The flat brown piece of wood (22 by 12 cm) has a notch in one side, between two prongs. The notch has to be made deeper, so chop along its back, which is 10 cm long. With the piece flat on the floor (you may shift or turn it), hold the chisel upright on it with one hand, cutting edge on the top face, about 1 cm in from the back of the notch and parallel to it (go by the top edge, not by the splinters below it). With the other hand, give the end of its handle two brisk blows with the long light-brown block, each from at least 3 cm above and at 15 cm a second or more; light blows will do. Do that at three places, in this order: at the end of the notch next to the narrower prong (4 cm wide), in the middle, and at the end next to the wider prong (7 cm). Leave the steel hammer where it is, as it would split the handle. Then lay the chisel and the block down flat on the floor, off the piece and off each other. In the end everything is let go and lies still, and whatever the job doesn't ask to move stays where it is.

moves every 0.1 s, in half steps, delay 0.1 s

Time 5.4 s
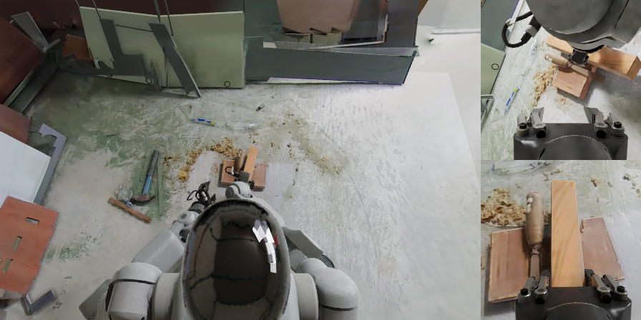C566 R518867391515583553597499475044e558771284 L479833368519568570530564429063e405766249

R523366523490464499490e605474525 L539526556504544542500e515506595
R542364532490452497490e628452546 L535520558506550546500e517500589
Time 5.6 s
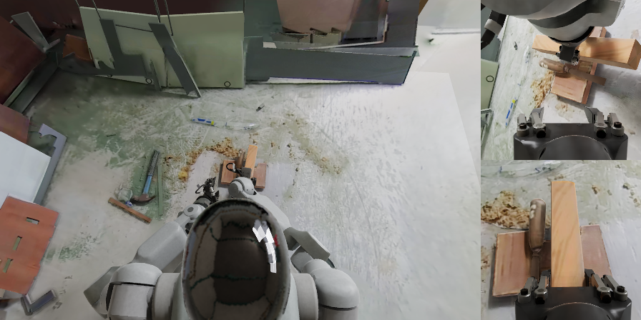C566 R519858391510586550599498484044e565770284 L484835374520570569512568427063e406767258

R548374534490440493490 L534526548502548544500
R549390522488436495490 L533520552504550544500
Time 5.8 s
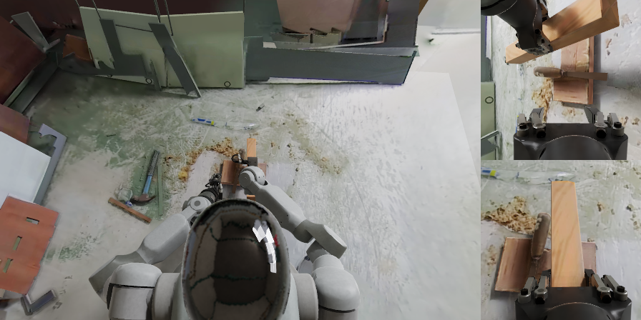C566 R522845393501589547600497503044e579763291 L488838379521572566488569428063e408767267

R565396521490434491490e653244640 L533520552506552544500
R581410510489436489490e604234607 L529522553506552542500e522482585
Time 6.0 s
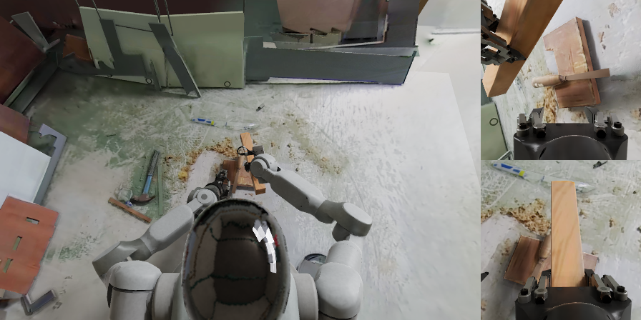C566 R524833397490590542597499525044e595743305 L492840384522574563464566434063e409765278

R582418502490432491490e558252569 L531522551506552540500e530482579
R586416506494432494490 L528522549506552540500
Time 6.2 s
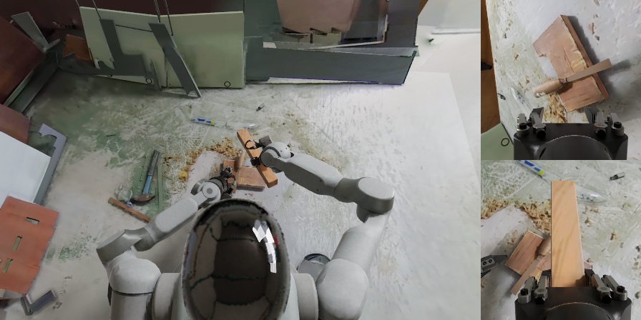C566 R528823397482592536588499547044e604719314 L495842389523576561443561445063e411763286

R583418510494434498490 L526522547506554540500
R575420508494436504490e510388499 L524524545506554540500
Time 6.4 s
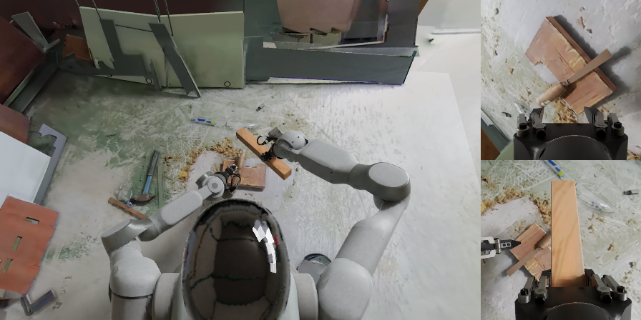C566 R537814397473593526570500572044e608699317 L500845394524579557421550464063e415760296

R567412521500432508490e498400504 L522524545506556538500
R571420522504432508490 L520526541508556536500
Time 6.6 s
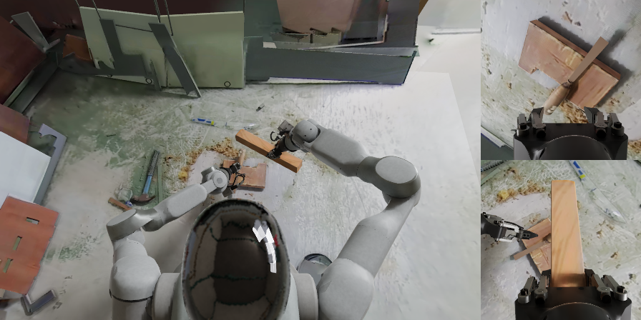C566 R540807398465591520555503584044e608692317 L502847397524581554412541478063e418757302

R565434519506436510490 L514528541508556536500
R549448518507448512490 L512532531506546530500
